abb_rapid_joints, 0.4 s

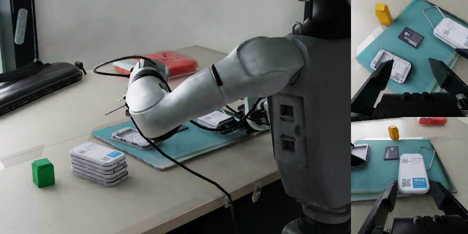R joints -9 -13 41 -37 45 43 -75, 255 -52 36, 85 -6 -52, -6 -100 3, 60. L joints -48 51 -35 -5 -47 53 -23, 335 78 52, 43 -56 -70, -78 -62 2, 75. Camera -626 849 550, 71 -60 -37, -65 -76 0
T_ROB_R: MoveAbsJ [-8.8,-12.8,40.9,-36.7,44.7,42.7,-75.4], vmax, fine, tool0;
T_ROB_R: g_MoveTo 59.7;
T_ROB_L: MoveAbsJ [-48.1,51.3,-35.1,-4.6,-46.6,52.8,-22.9], vmax, fine, tool0;
T_ROB_L: g_MoveTo 74.6;

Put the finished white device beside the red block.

T_ROB_R: MoveAbsJ [-2.9,-21.8,27.9,-43.8,48.9,42.2,-67.4], vmax, fine, tool0;
T_ROB_R: g_MoveTo 48.5;
T_ROB_L: MoveAbsJ [-43.8,48.3,-27.6,-9.4,-52.5,58.9,-8.8], vmax, fine, tool0;
T_ROB_L: g_MoveTo 74.9;
